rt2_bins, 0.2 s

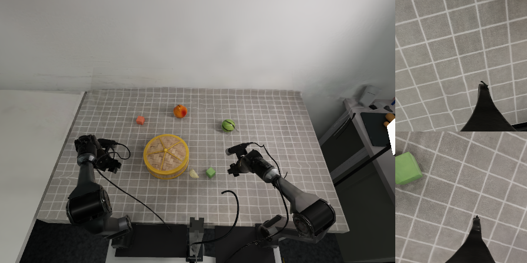R 251 -201 122, 29 -4 -96, 32 -94 14, 53. L 237 377 133, 2 -4 -100, -22 -98 4, 45. Camera -163 18 1023, 56 -2 -83, 0 -100 3

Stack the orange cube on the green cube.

0 130 86 132 129 140 94 116 128 128 128 128 128 128 140
